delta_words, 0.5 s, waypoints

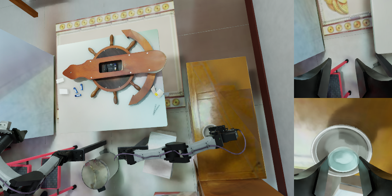R 271 1167 -131, 31 95 6, 22 -1 -98, 53. L -940 845 -103, -10 76 64, 98 19 -7, 44. Camera 1059, -17 98 11, 99 17 0

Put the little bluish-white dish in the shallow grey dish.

R left 9 down 40 near 1 tipleft 1 close 15 L right 0 close 1
